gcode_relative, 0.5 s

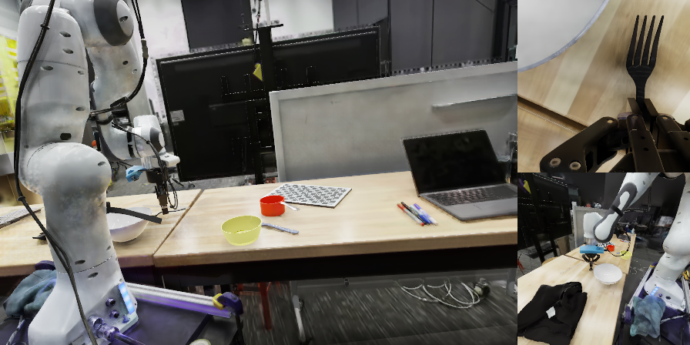R 444 152 26, -2 0 -100, 73 68 -1, 9. Camera -394 -567 395, 90 35 -25, 33 -93 -12

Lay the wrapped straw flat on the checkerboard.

G91 G1 X-0.2 Y-0.1 Z-0.3 A0.0 B0.3 C-0.1 S35.4
